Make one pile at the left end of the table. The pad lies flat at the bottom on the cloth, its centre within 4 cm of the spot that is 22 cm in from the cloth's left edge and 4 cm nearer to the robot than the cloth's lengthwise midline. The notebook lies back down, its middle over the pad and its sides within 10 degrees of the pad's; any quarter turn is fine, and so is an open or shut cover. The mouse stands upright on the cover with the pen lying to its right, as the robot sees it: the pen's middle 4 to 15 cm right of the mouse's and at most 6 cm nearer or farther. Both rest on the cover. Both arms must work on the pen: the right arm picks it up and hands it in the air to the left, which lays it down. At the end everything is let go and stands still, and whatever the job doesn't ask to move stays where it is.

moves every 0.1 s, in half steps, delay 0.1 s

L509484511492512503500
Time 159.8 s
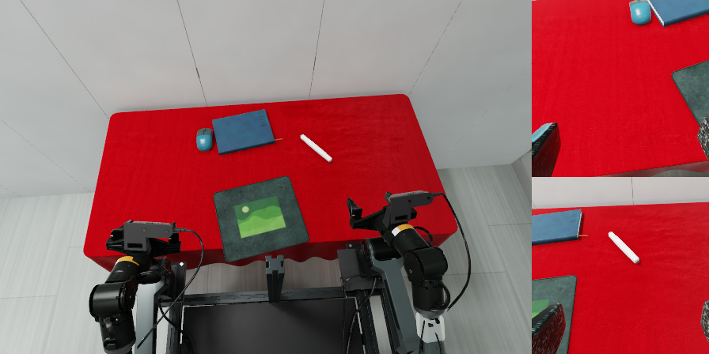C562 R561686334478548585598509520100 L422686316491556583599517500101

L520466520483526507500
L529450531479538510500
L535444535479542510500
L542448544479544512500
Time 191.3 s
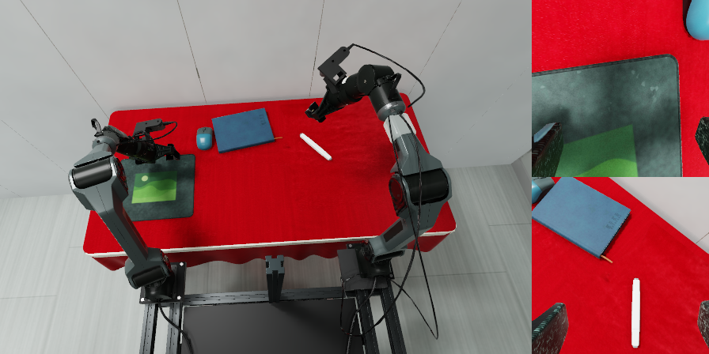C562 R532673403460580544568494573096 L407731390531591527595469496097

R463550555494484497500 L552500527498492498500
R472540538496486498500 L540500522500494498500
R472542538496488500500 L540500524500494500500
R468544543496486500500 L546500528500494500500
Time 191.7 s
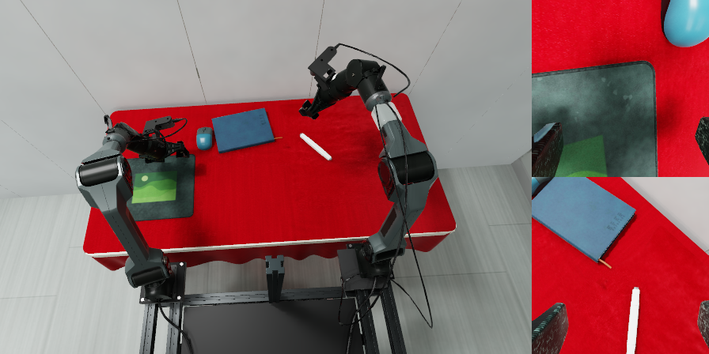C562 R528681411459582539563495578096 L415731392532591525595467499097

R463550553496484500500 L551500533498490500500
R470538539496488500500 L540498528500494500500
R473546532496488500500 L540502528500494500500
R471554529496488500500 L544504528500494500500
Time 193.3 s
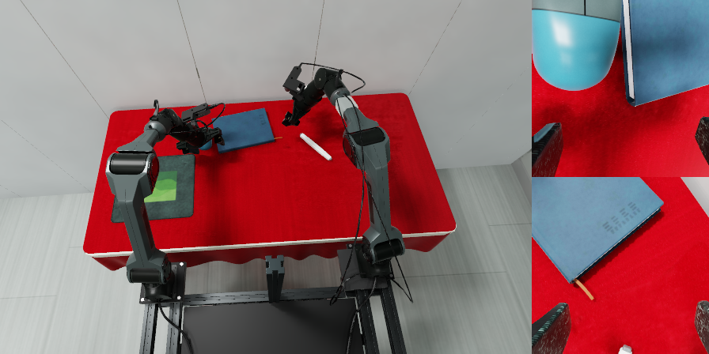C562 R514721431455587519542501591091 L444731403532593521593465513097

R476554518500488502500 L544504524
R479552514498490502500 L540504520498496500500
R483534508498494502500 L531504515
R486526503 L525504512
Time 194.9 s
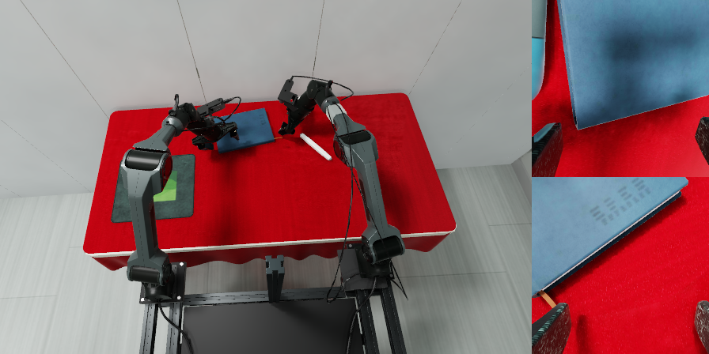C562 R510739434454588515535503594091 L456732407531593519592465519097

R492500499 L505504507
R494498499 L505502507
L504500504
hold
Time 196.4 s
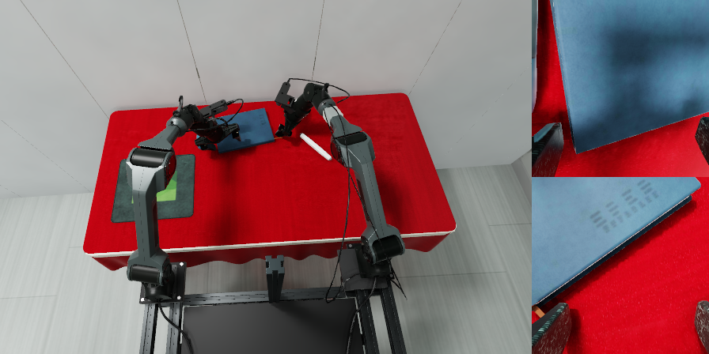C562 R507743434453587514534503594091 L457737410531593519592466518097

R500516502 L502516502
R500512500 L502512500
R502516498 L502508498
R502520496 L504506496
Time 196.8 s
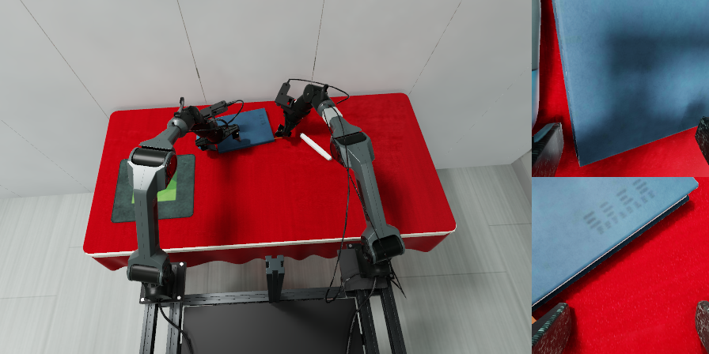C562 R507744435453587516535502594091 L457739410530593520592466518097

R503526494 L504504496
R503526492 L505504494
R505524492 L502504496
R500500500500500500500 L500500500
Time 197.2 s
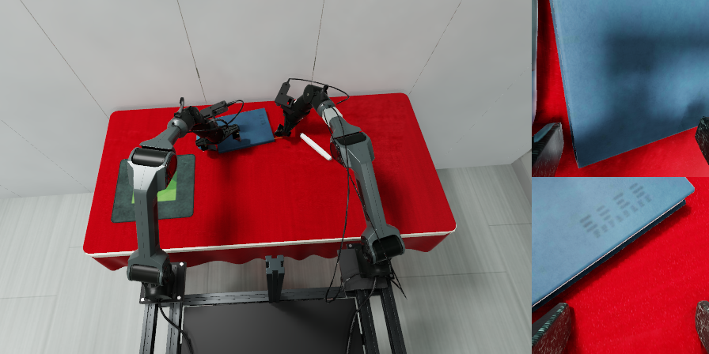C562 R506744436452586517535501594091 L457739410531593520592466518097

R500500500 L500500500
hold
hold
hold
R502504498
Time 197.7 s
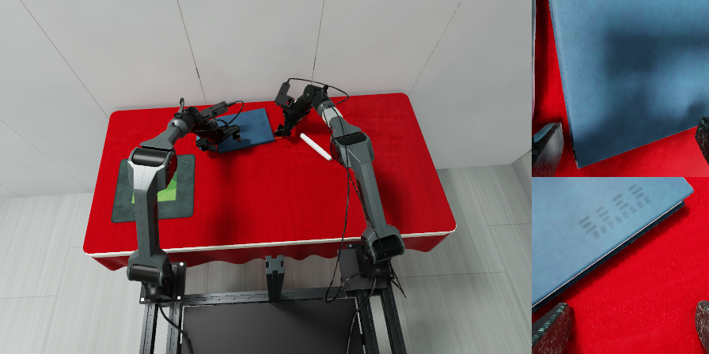C562 R506744436452586517535500594091 L457739410531593520592466518097

R493500489498500498500 L502498500
R486498479499498494500 L506498501
R480500478 L512498503
R480500482 L518498504
R470498481498500500500 L530490507500500498500
R454496474494500503500 L537480509504500496500
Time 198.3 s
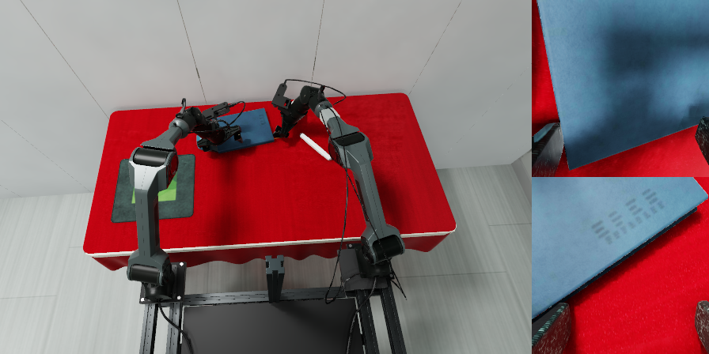C562 R505744435454587517534499594091 L459740410531593519592466518097

R458496476496500504500 L537482507504502496500
R447494469493498507500 L545476508507506495500
R435492464493498509500 L555470509509506493500
R427490461491496509500 L562466508509508491500
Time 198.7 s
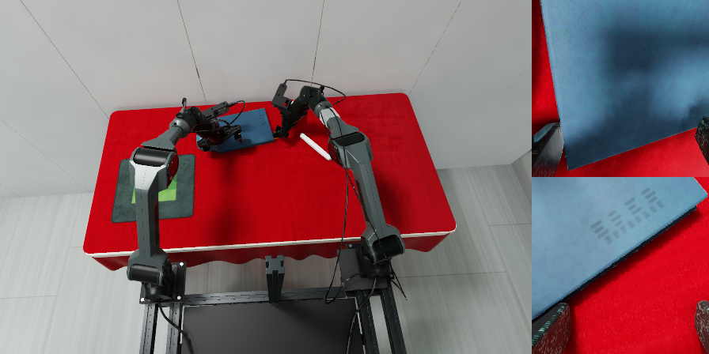C562 R505744434454587517534500594091 L459740410531593519592466519097

R425482461493496511500 L563458512511508491500
R421472461493498511500 L567450512513508491500
R421464463495498512500 L567442514513508491500
R421456463495498512500 L567434514513508491500
R421458463495496514500 L565436514513508489500
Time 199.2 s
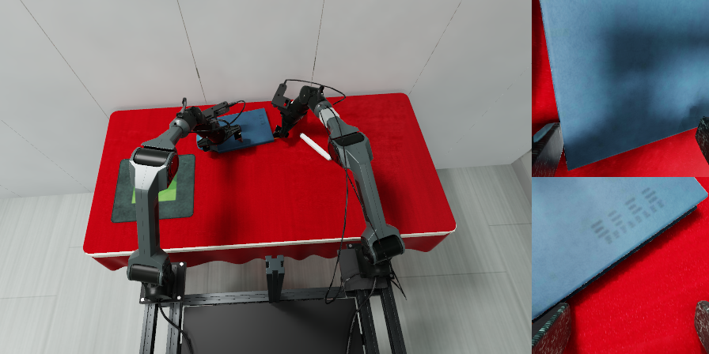C562 R505744434455587517535500594090 L459739410530593519592466519097

R421460463495496514500 L565440512513508489500
R421460463495496514500 L565442512513508489500
R421460465495496514500 L565442512513508489500
R421460465495496514500 L565442512513508489500
R421460465495498514500 L565444512513508489500
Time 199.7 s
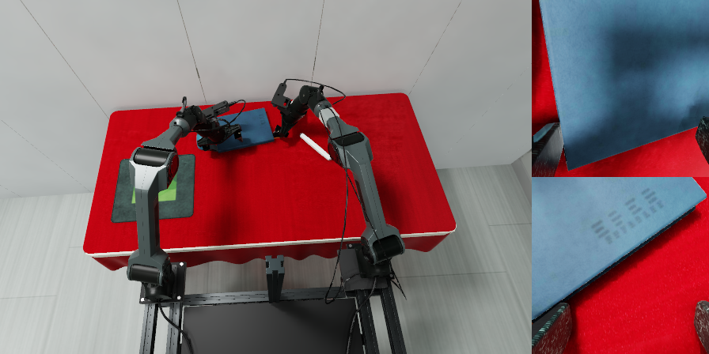C562 R505743435455588517535499594090 L459739410530594518592466519097

R421464465495498514500 L565444512513508489500
R421466463495498514500 L565444512513508489500
R421466463495496514500 L565444512513508489500
R426462449493494511500 L568444500511510489500
R429458437491492511500 L569444488511510489500
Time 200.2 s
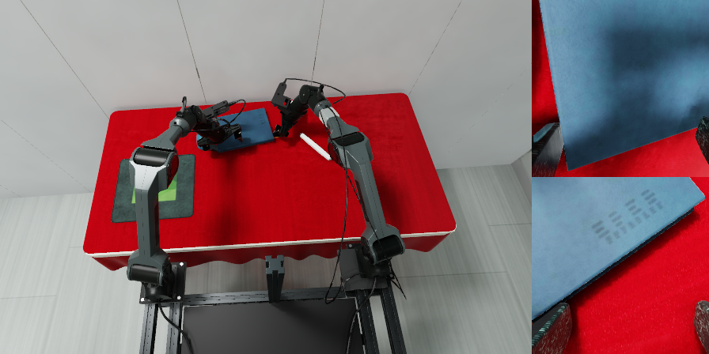C562 R505743435455588517535499594090 L459739410530594518592466519097

R437458422491490509500 L573444473511512491500
R442460412491488507500 L574448459511514491500
R447466403493488505500 L573454448509514491500
R449468399493488505500 L574460442509516489500
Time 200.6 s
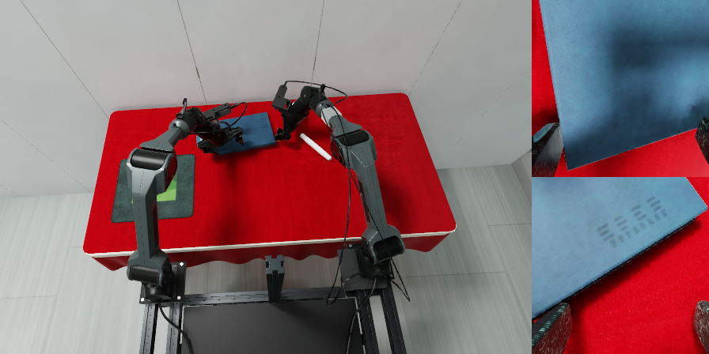C562 R506740428457589514531500595090 L460736404530594517593467517097

R447470399493488505500 L568464440509516489500
R447470399493488505500 L562466437509516489500
R445470401495490506500 L556466435509514491500
R447470403496492504500 L554468433509514491500
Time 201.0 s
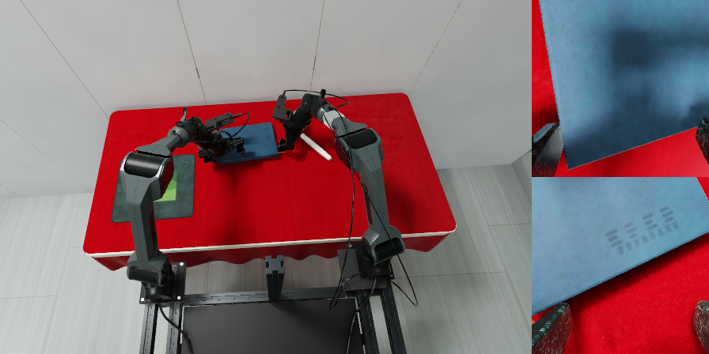C562 R508740415460591509524501597090 L462736394532594515593466512097

R448468405498492504500 L552470433507514491500
R450468407498492504500 L552472433507516491500
R452470409500492504500 L553472431505516490500
R454470413500494504500 L551474428505516490500
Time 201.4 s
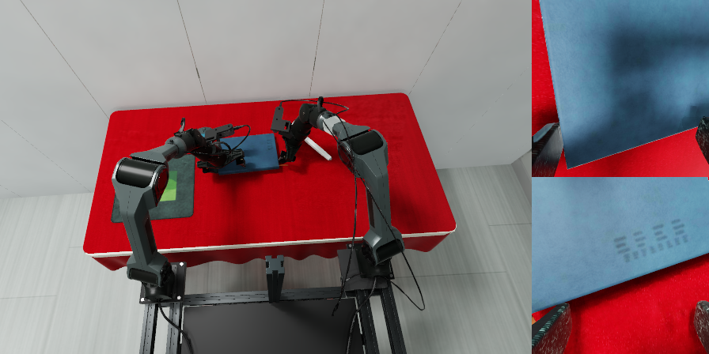C562 R508739402463593505517502598090 L463735382532593515594466507097

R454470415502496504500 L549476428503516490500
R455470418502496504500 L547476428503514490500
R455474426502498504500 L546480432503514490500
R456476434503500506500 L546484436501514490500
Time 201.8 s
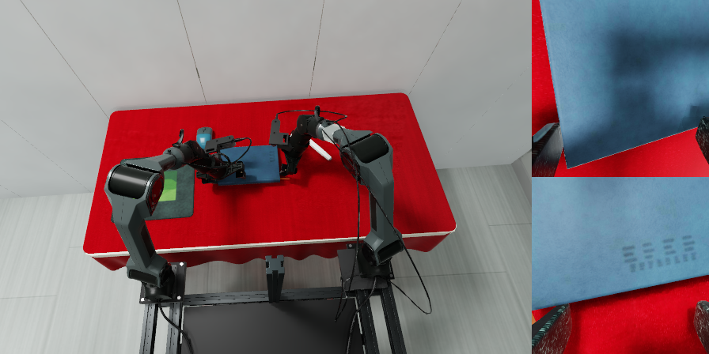C562 R509739389468595501509502600090 L463735371533593514594466501097

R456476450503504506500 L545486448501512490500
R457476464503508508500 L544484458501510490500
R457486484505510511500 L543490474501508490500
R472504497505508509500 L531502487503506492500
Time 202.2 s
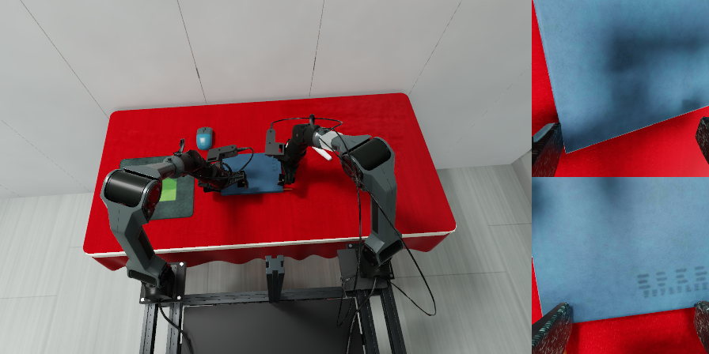C562 R504738381467595501507501600090 L467735364536592513593464497097

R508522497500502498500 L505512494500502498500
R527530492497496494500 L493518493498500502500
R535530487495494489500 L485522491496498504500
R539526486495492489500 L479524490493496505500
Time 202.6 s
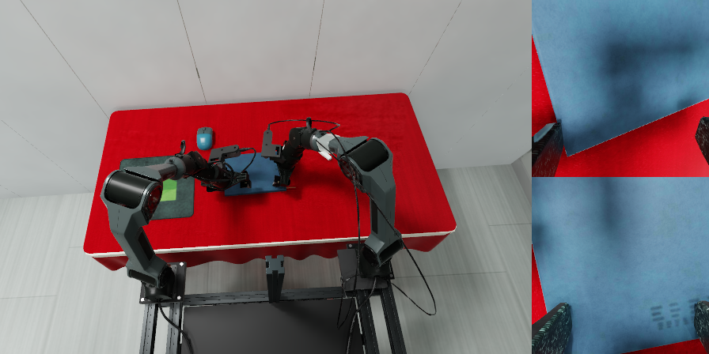C562 R502739380466594503508500600090 L469735365538591515593462495097

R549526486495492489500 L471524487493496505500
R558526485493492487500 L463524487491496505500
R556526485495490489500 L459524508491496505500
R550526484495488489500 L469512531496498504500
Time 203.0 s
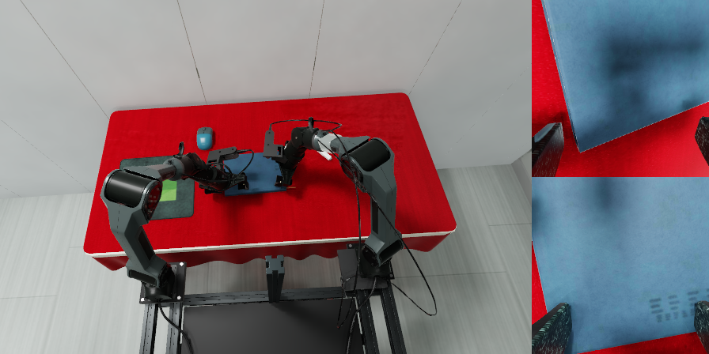C562 R504739380466594502507500600090 L466737364536592514593464498096

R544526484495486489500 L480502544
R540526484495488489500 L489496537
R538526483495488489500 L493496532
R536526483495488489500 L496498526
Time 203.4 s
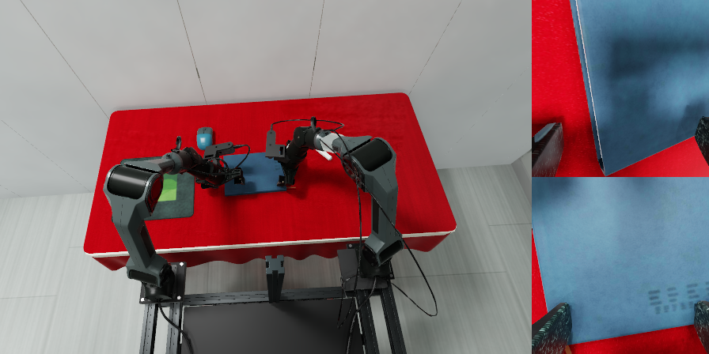C562 R505739380466594502505500600090 L463738370535593514594465498096

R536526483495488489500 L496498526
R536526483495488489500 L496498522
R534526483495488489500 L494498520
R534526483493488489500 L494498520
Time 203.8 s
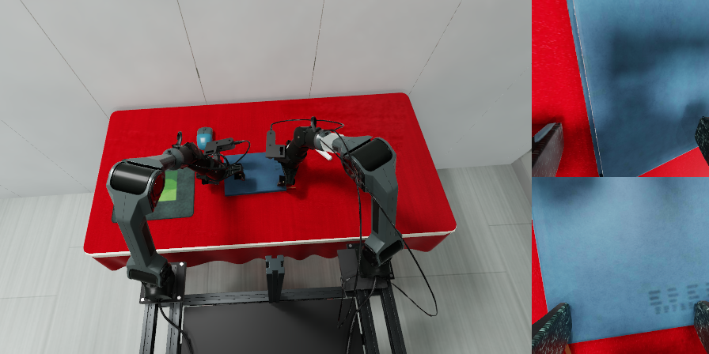C562 R505739380466594502503499600090 L463738373535593514594465498096

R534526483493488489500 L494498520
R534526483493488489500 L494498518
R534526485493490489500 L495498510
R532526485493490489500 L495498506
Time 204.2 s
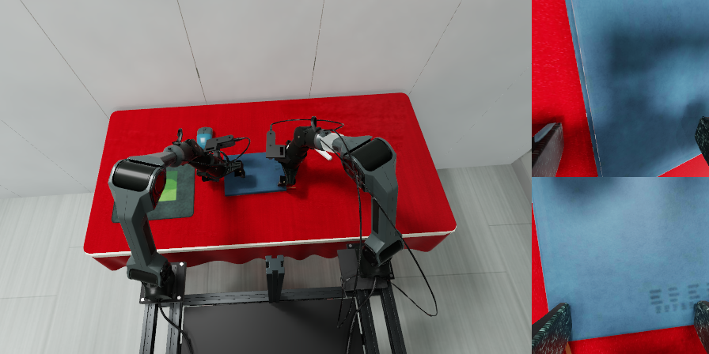C562 R506739380466594501502499600090 L463738376535593514594465498096

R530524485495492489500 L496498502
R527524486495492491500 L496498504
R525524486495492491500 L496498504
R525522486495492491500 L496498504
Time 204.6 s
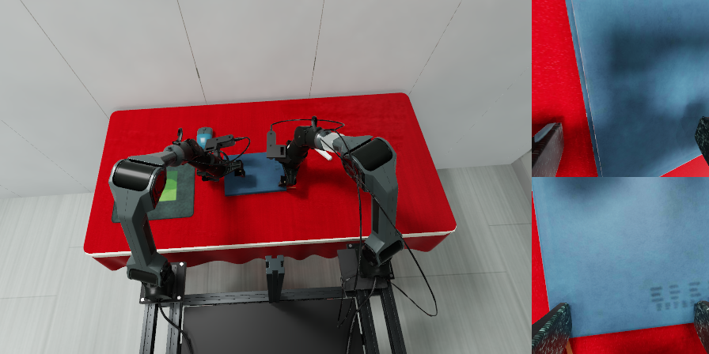C562 R506739380466594501501500600090 L463738376535593514594465498096

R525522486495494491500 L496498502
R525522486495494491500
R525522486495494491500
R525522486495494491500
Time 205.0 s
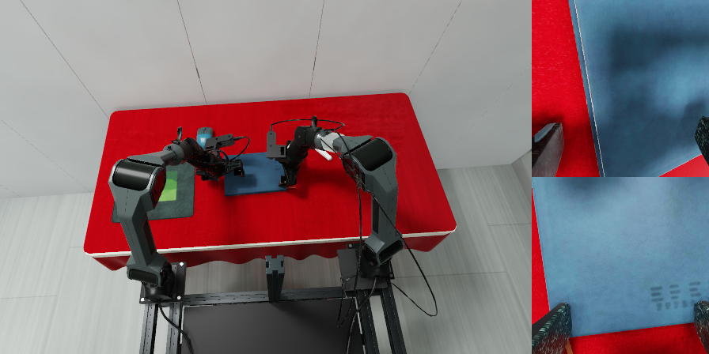C562 R506739380466594501501500600090 L462738377535593513594465498096

R523522486495494491500
R513500493496498496500 L502500504
R502482498498500498500 L504500504500498500500
R502480498500500500500 L504500504
R514482505498494498500 L506502505500496500500
R521484510498492498500 L507502507
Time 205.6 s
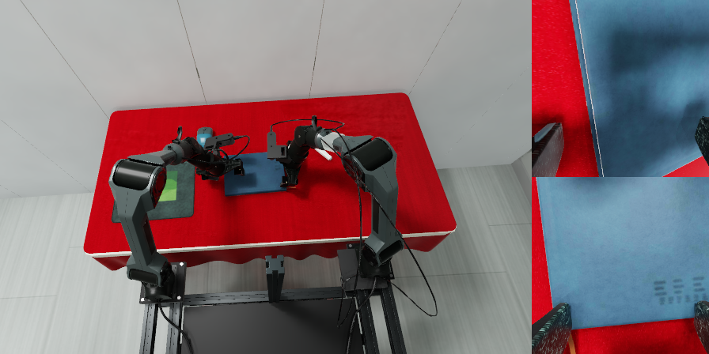C562 R508739379468595499498500600090 L462738377535593513594465499096

R525482514498490496500 L507502507500496500500
R516482518500490498500 L507500507
R505480516 L506500505
R501482516 L506502503502498502500
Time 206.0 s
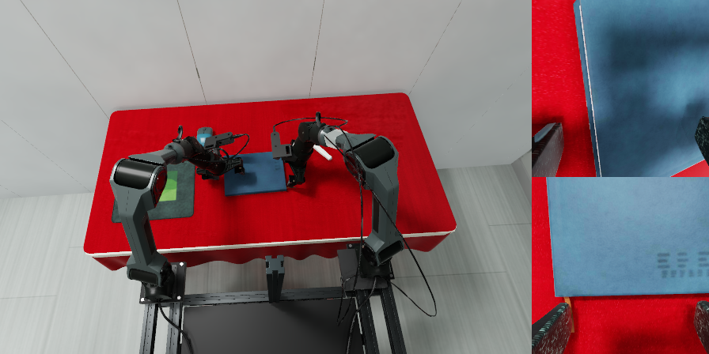C562 R513739380472596494491504600090 L462738378535593513594465502096

R500484518504502504500 L508502503
R500484520504504504500 L508502503
R502484522504504504500 L508500505502498500500
R502484522504504504500 L505500509
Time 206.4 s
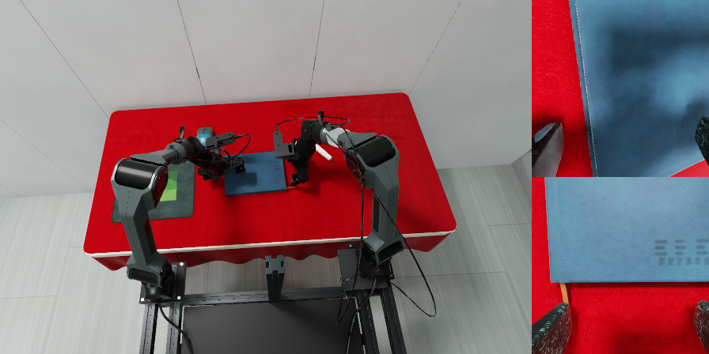C562 R515739381473596493490504599090 L463739378534593513594465503096

R496484518506504505500 L503500508
R491482515506504505500 L503500506
R489482513506504505500 L504500504
R487482513504504504500 L504500504
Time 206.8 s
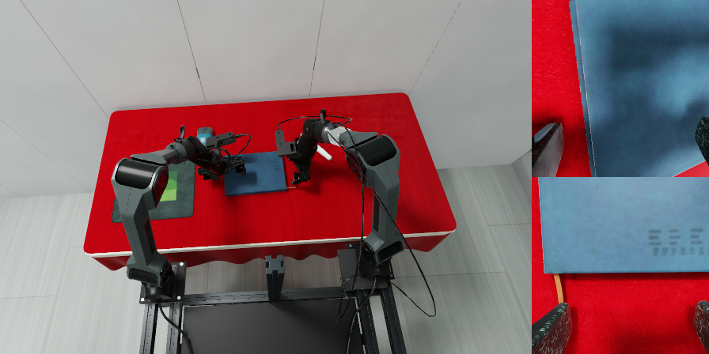C562 R517739382473596493490505599090 L463739378534593513594465503096

R487482513506504505500 L504500504
R487482513506504505500 L502500502
R489484509504504504500
R491486509504504504500
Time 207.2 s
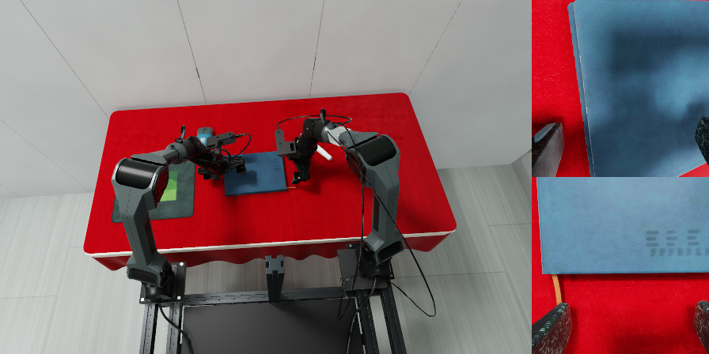C562 R516739383473596493490504599090 L463739379534593514594465503096

R491488505
R494492503
R496494502
R496498500
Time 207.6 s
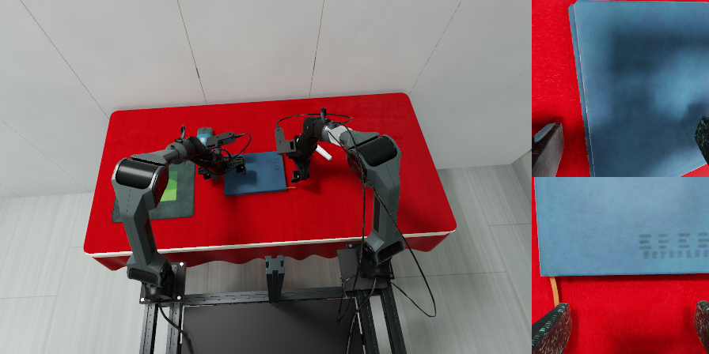C562 R516738383472596495490503600090 L463739379534593514594465503096

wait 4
R500506500
R498512502
R498518502
R496522504
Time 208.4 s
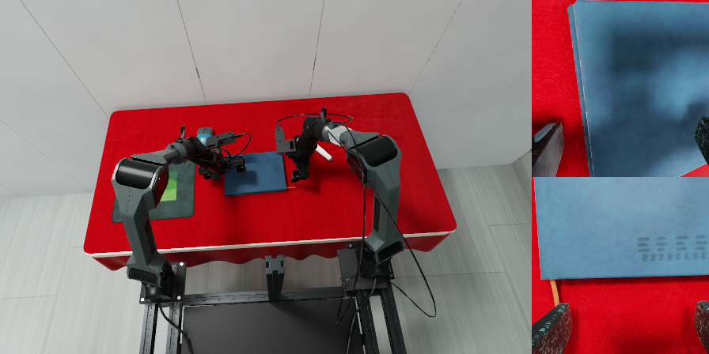C562 R515737383471596495491503600090 L463739379534593514594465503096

R496526504
R498526502
R498524500
R498524500
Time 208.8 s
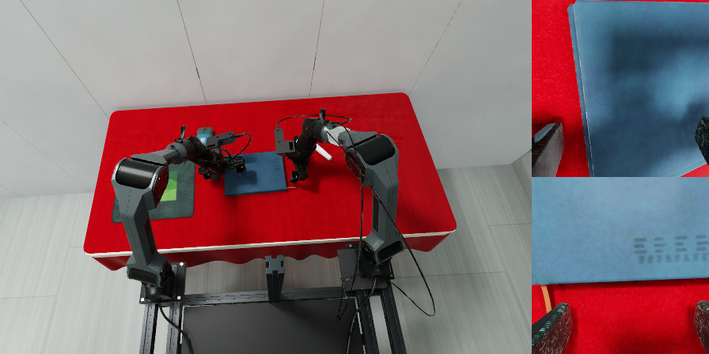C562 R515740384471595495493503600090 L463739379534593514594465503096

R500528500
R500530498
R502532496
R503528494
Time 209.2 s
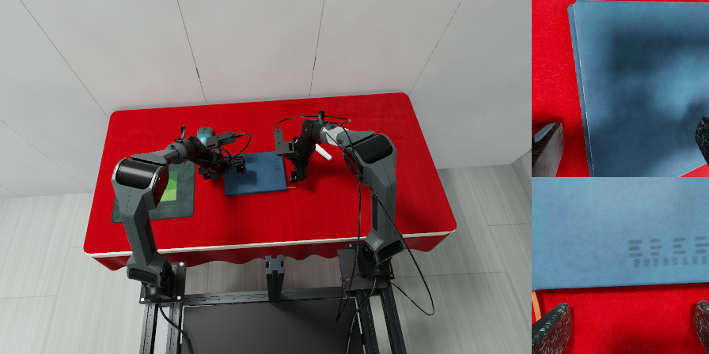C562 R514742385470595496493502600090 L463739379534593514594465503096

R503522492
R505518490
R505516490
R505516488
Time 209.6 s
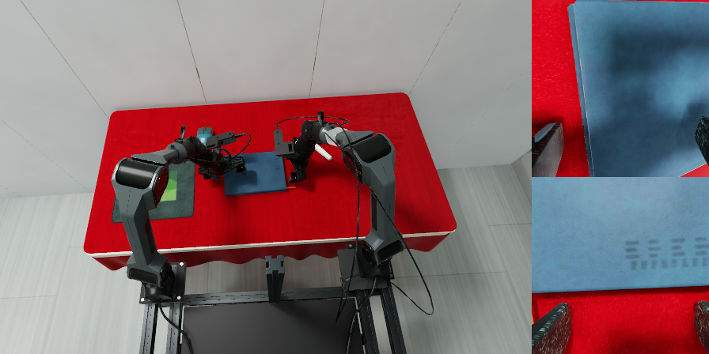C562 R514743385470595496493501600090 L463739379534593514594465503096

R505512490
R500500500500500500500
hold
hold
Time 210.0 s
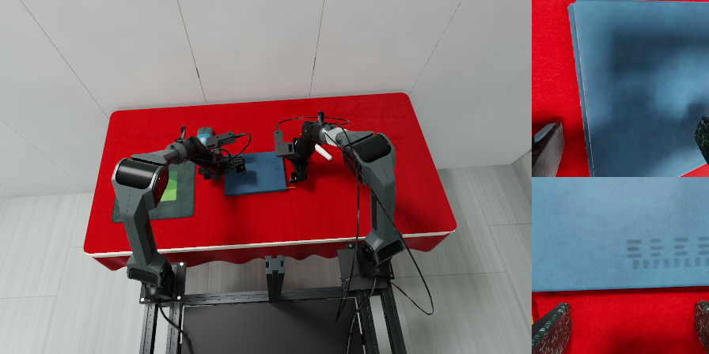C562 R514744385470595496492501600090 L464739379534593514594465503096

hold
R493498493498498500500 L512498505
R485496491 L521498508
R479498490 L525498508
R473498491 L525498512
R468492499 L529492511504502498500
R463486505502500504500 L533484511504504496500
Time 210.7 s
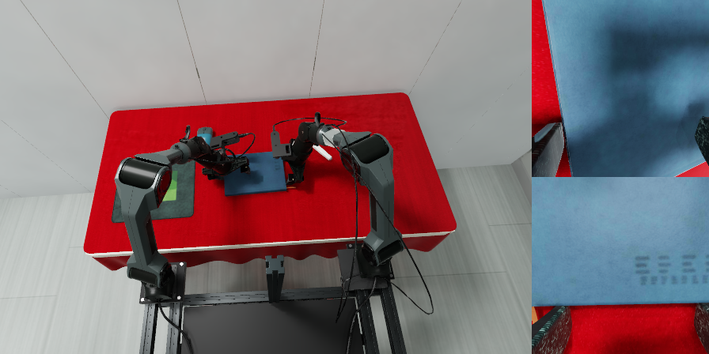C562 R512744384470595496490501600090 L467739379535593513593465505096

R455480506503502508500 L539478508507508495500
R445474505505502511500 L550472507507510493500
R443466507507502513500 L551464511509510493500
R441458509509502515500 L553456513511510491500
